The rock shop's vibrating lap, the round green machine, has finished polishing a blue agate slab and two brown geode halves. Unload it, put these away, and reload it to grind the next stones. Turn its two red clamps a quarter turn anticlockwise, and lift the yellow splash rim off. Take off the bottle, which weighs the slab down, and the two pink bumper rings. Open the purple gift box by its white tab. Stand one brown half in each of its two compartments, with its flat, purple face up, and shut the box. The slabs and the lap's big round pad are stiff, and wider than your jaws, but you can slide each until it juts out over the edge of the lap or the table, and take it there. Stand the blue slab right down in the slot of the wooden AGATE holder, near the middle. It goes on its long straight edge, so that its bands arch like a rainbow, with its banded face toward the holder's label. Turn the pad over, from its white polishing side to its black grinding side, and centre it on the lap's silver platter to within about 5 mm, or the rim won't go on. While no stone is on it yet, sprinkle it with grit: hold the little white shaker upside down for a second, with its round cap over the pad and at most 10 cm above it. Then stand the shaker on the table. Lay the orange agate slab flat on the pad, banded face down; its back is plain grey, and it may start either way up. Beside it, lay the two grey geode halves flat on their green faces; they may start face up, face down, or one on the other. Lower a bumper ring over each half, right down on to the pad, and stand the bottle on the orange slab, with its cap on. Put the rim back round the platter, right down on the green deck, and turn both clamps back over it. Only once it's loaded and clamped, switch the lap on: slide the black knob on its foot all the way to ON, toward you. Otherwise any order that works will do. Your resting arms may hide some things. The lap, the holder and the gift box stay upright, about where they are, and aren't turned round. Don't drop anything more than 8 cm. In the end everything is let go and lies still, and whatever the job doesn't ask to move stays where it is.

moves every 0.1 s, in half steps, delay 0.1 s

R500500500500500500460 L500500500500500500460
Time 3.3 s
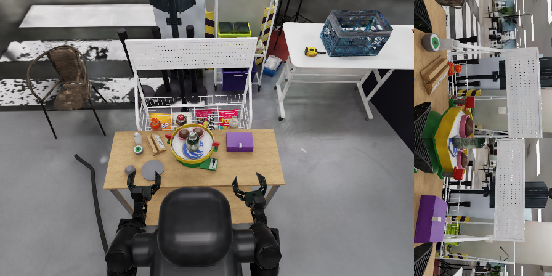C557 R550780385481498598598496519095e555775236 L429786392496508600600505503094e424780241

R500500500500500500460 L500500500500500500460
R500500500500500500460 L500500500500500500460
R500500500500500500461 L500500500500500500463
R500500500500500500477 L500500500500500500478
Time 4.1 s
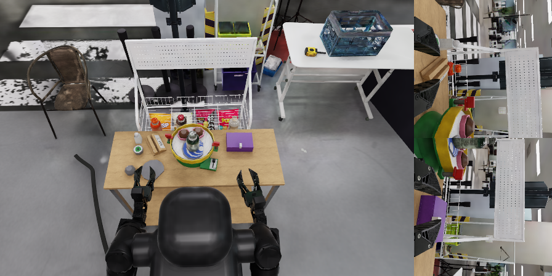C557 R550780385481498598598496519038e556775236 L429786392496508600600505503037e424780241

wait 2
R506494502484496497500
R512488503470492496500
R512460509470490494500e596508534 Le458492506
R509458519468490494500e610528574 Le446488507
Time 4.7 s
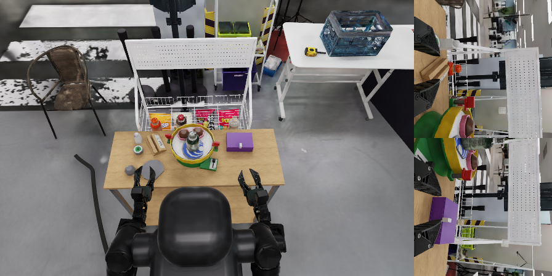C557 R551781386477514596597499523037e561776240 L429786392496508600600505504037e423779241

R496450538472494490500
R491440556480502491500
R487442551488502495500e513564699
R483442557496504496500e492540684 Le457490508
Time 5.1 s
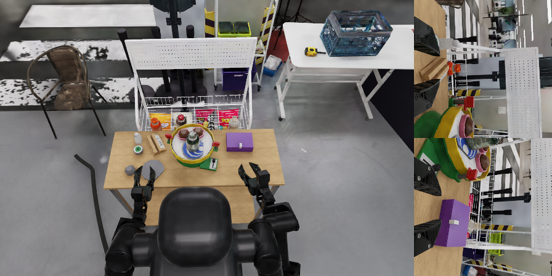C557 R549775392475536590597502526037e574786265 L429786392496508600600505503037e418778242

R482452563498510496500 Le456488507
R468460564498508502500
R482472543
R487482547492512502500e509480591 L505498510492506508500
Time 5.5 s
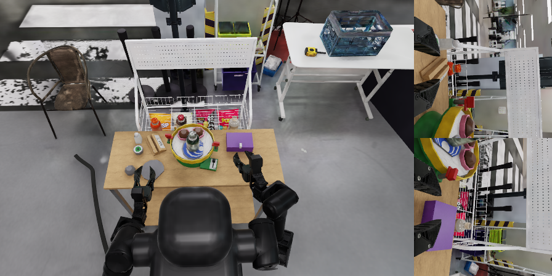C557 R545767403480538590598501521037e572790296 L429786392496508600600505503037e413778243

R473482555488518505500e492474610 L513494521485512513500
R471480560488518507500e498468604 L513476527489514515500
R467484558481522513500e505464592 L514478529485516517500
R465494548477522517500 L516478535481518521500
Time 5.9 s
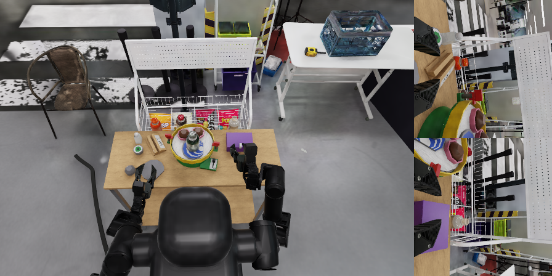C557 R541763412490544589599507508037e574785312 L431787395504520598599513494037e407778250

R468502534477522517500 L518468539483520523500
R470502526479522519500e644396542 L520470539483522525500
R481512519477524515500e654358547 L518472539483520525500e442492631
R479516517475526517500e615346557 L518474539481520525500
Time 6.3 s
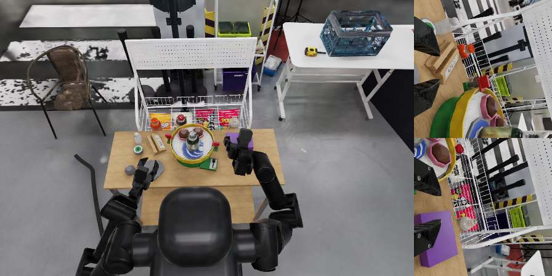C557 R535762419496556583597521491037e587771324 L436785402514537592594525476037e397780271

R487518513475528517500e573354558 L514476541481520525500
R491514512477528517500e537376552 L512476541481520525500
R491510510479526515500 L512478541481520525500
R489510509481524515500 L510480541481520525500
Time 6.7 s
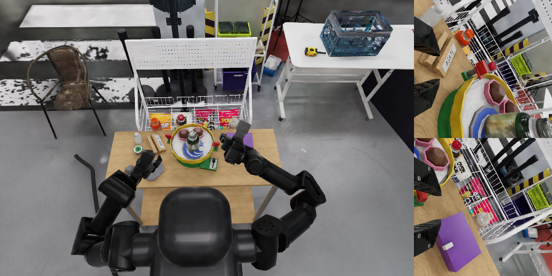C557 R530765421501570572589531468037e601746335 L441783409521555581583534456037e390774300

R492510508481524517500 L508484539480518527500e459390618
R490510505481524519500 L504484538478518527500e456366606
R490508505481524519500 L491480548480516527500
R490510505481522519500 L498484544480516527500
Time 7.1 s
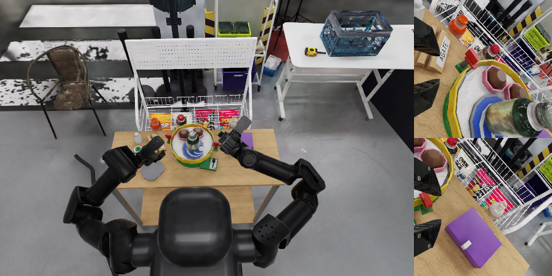C557 R528767421502580560577537448037e599734341 L446780416523571567568538437037e384754323

R488510505481524519500 L498486538478516527500
R488510503479524519500e479474521 L496484540478516527500e514370563
R488508505481524519500 L498484542481516525500e527370556
R490508507483524521500 L494484544481514525500
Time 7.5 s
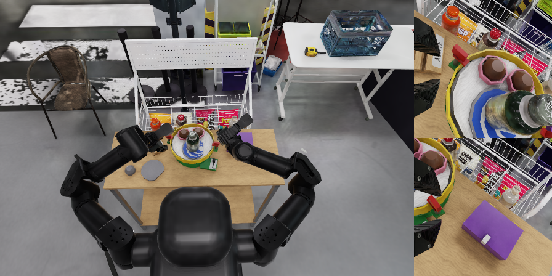C557 R525770421499589547561537430037e595730346 L450778422519585550551535421037e388730339

R488512503481522519500 L492484540481514525500
R492510504483520517500e485480513 L492486536485512521500
R492504504487516513500e491474510 L486490529489506515500
R496502506489514509500 L489492523491504512500
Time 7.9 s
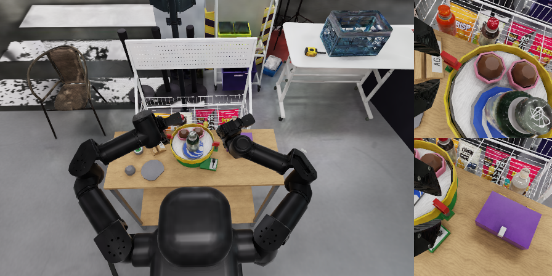C557 R523772421493593535545534417037e592729349 L453776428510593535535530411037e398711348

R492506504489514509500 L489492521493504510500
R492506504489514511500 L489492521494504508500
R494506502491510510500e496490504 L489494517494502508500e524470505
R494506502489514511500e494492506 L489492517496502506500e520474503
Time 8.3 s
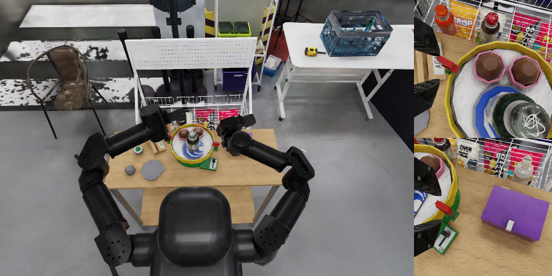C557 R521773422489595529534531411037e589728350 L454776431505596528528526407037e405705351

R494506504485518513500 L489492515498502506500
R492506504487514513500 L485494513
R498504502494508508500 L489496509
L488496507
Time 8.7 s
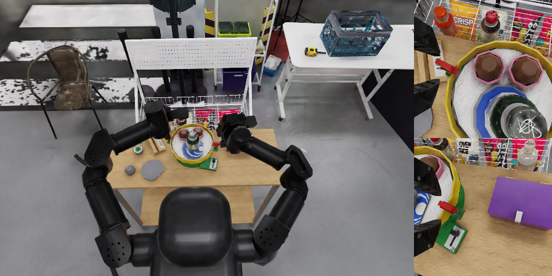C557 R520774422483596522523526406037e588727351 L454775433502597526525524406037e409702352

L488496505
L488496505
L490496505
L492498504
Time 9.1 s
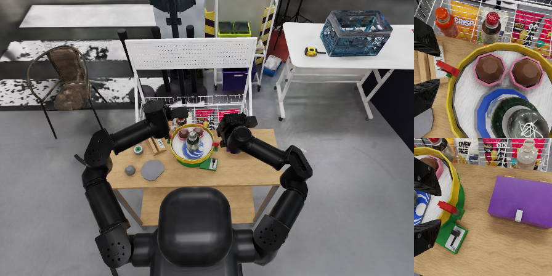C557 R520775422483596522522525406037e588728351 L453775433502597526525525406037e409702352

L494500502
L496500502
hold
hold
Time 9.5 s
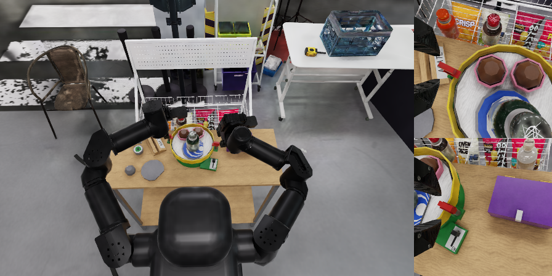C557 R520775422483596522522525406037e587728351 L453774434502596526526525407037e409702352

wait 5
R490512503 L498524506498502500500
R482524507500498498500 L497544510
R486522503 L498540504
R494524506 L504530504
R496528508 L504528508
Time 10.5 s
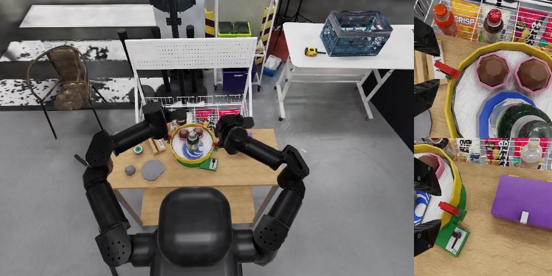C557 R517778423483596522523525406037e585729352 L452780435503597526525524406037e409705353

R496530504 L504532504
R498518502 L504520502
R498514502e496518498 L504512500
R498514504 L504508502
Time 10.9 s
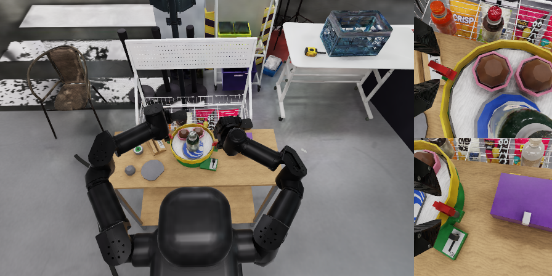C557 R516782424483596522523525406037e584731352 L452785436503597526525524406037e410708353

R496518500 L504508500
R498514504 L504508500
R498514504 L502510500
R498514504 L504510500
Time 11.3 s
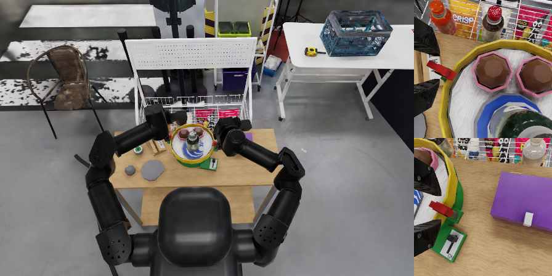C557 R515786425483596522523525406037e583734352 L452786437503597526525524406037e410708354

R500510502 L504508500
R500506500 L504504500
hold
L504502498
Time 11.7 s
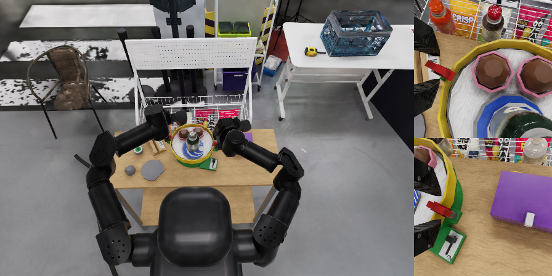C557 R515787425483596522523525406037e583735353 L452787437503597526525524406037e410709354

L504502498
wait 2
R500500500500500500472 L500502500500500500472
R500500500500500500472 L500502500500500500472
R500500500500500500479 L500500500500500500480
R500500502502500500492 L500500500500500500493
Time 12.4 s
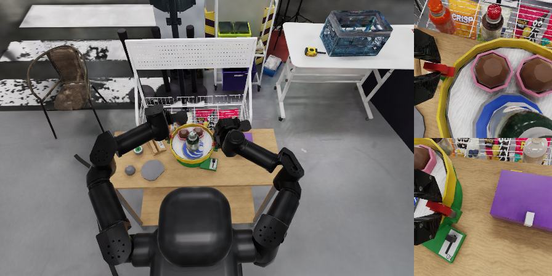C557 R515787425483596521523525406016e583735352 L452787437503597526525524406014e410709354

R500500502502500500495
R500500502502500500495
R500500502502500500495
R500500502508466492504 L500500502498466492506
R500500502513434487500 L500500500499432484500
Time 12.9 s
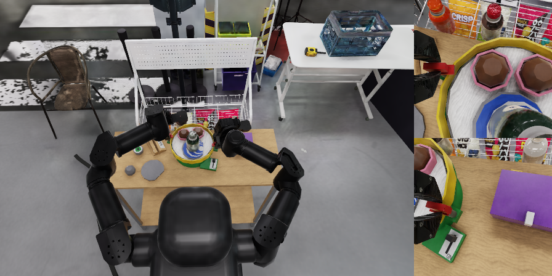C557 R515787425483596521528525407015e583734352 L452787437503597525530524408012e412710354

R502500504515424483500 L500498502499422480500
R502498506515424483500 L500498502497422476500
R502498506515424485500 L500500502497422476500
R502498508515426485500e490488507 L498498500497416476500
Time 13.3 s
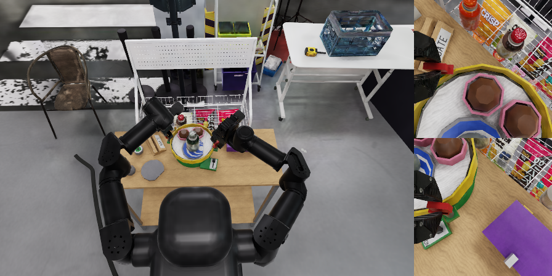C557 R515787424483596521576526441014e587731351 L453787437502596526574517434011e420716357

R500498508515426485500e477484515 L496498500495406474500e520530505
R498498508515426485500 L496498498494392470500e486568495
R498498508508460492500 L496496496493410474500e482562495
R496496506502492500500 L491494487491430479500e482550495
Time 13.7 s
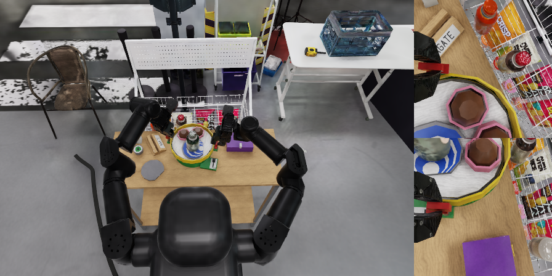C557 R516788424483596521598519490012e584727353 L453787439501596530593510464010e422719358

R494496504 L491494483489450483500e488534495
R494496504 L493496484489472489500e494518498
R496498502 L500500496496494496500
R496498500
